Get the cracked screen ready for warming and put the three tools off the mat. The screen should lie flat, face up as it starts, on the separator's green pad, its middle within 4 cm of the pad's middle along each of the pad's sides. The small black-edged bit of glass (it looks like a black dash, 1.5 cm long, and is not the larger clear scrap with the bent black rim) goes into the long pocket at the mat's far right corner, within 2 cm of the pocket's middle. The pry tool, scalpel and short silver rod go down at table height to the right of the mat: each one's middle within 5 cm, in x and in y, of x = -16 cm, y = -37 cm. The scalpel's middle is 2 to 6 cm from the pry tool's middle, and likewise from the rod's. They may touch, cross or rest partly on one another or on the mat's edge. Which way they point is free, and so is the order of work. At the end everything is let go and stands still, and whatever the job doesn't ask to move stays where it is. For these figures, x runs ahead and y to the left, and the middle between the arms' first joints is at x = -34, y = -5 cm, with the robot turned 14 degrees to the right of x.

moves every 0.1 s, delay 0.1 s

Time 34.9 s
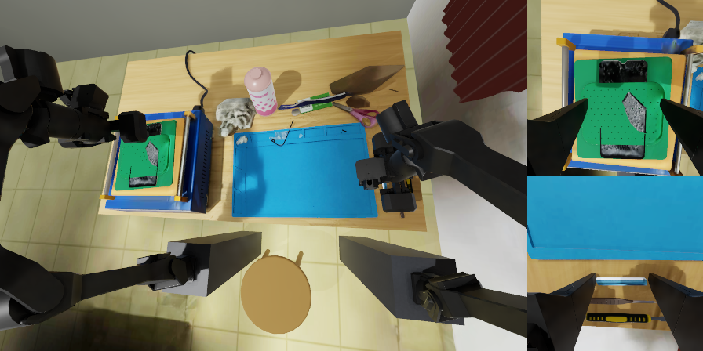C574 R553652277503600499497502600060 L396607301495597525600504503085

R500475500
R502459498501500501512
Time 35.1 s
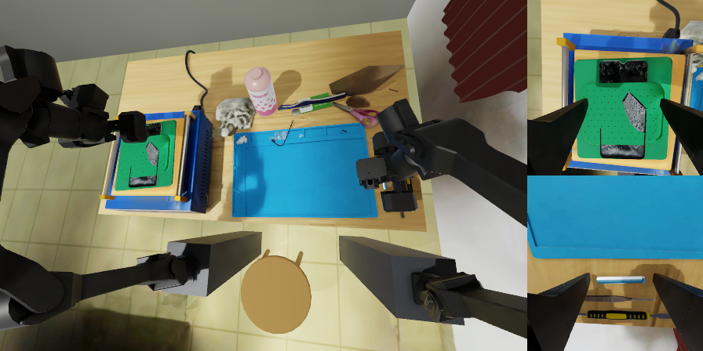C574 R553649277503600498497502600074 L396607301495597525600504503085

R505450494500500501512
R506456493501500500505
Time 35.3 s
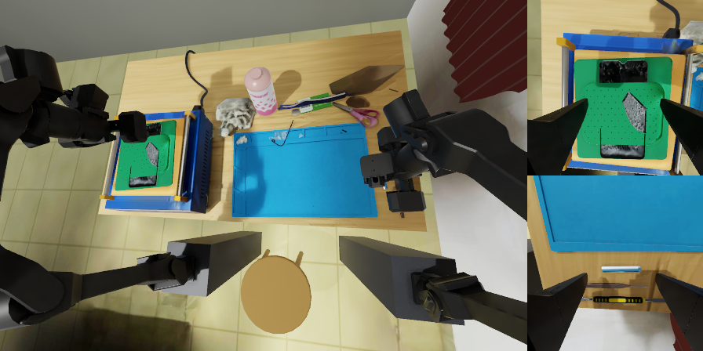C574 R553640277502600499497501600084 L396607301495597525600504503085

R506465492
R504482497
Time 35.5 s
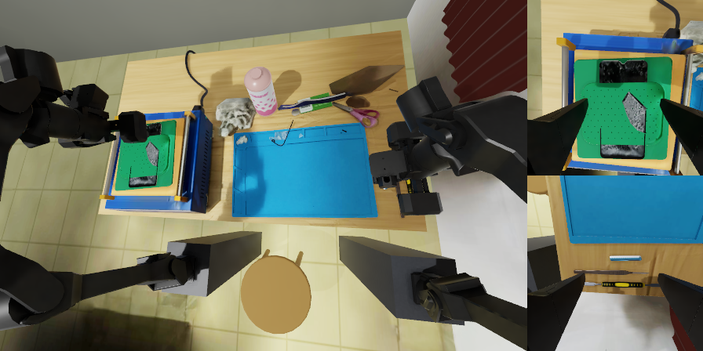C574 R554634275502600497497503600086 L396607301495597525600504503085

R502493499
hold
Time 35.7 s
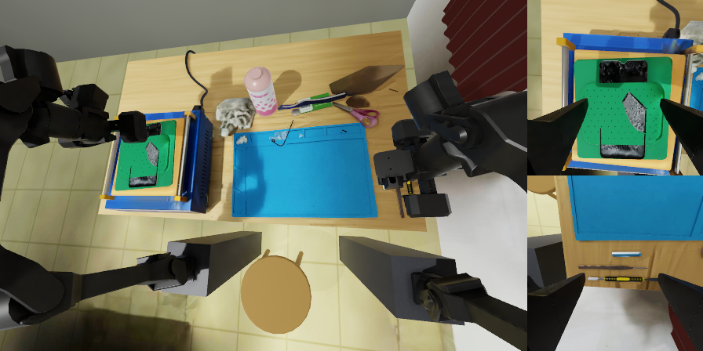C574 R555629274502600498497502600086 L396607301495597525600504503085

hold
hold
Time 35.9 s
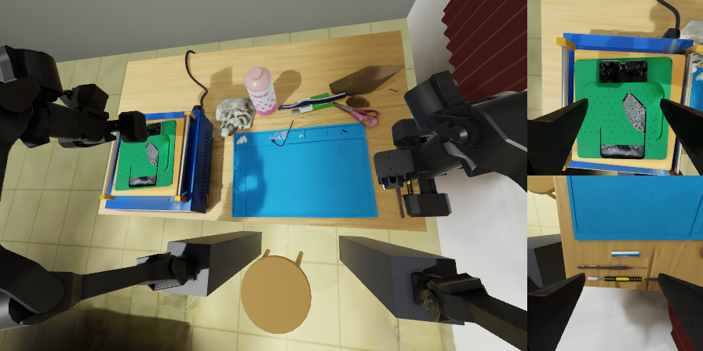C574 R555629274502600498497502600086 L396607301495597525600504503085

hold
hold
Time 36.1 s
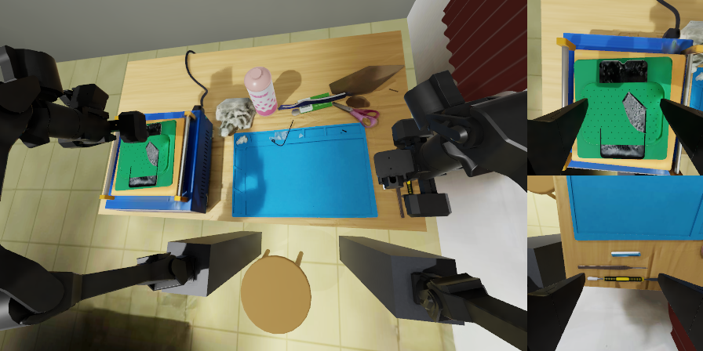C574 R555629274502600498497502600086 L396607301495597525600504503085

hold
hold
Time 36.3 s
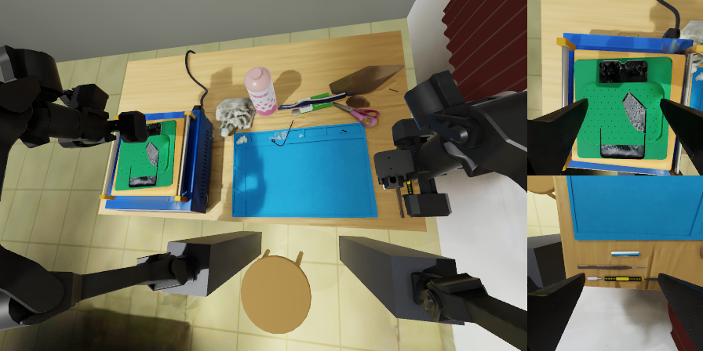C574 R555629274502600499497502600086 L396607301495597525600504503085

hold
hold
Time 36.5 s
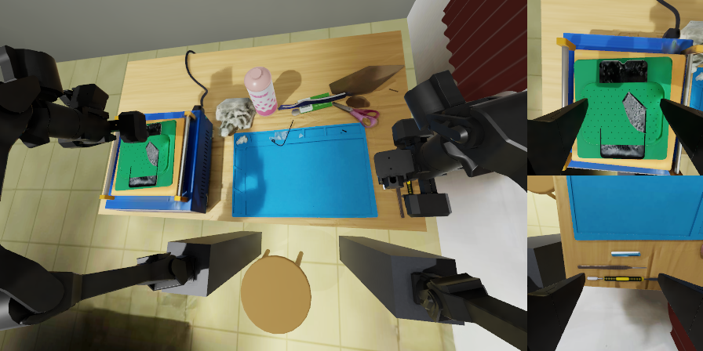C574 R555629274502600499497501600086 L396607301495597525600504503085

hold
hold
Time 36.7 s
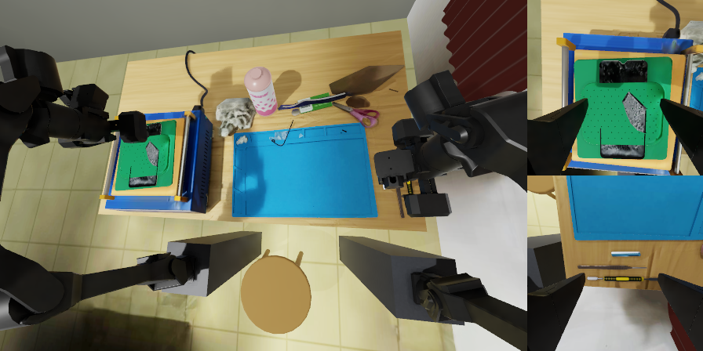C574 R555629274502600499497501600086 L396607301495597525600504503085

hold
hold
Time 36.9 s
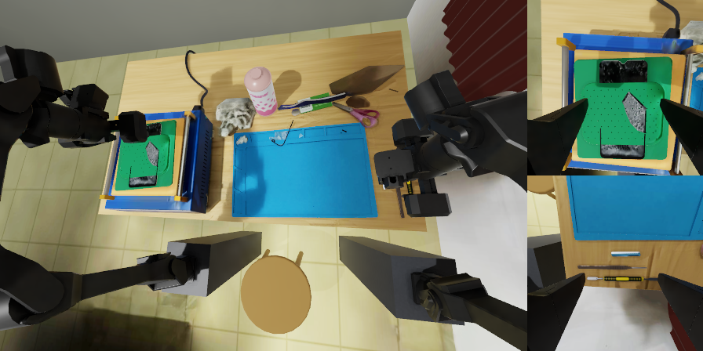C574 R555629274502600499497501600086 L396607301495597525600504503085

done
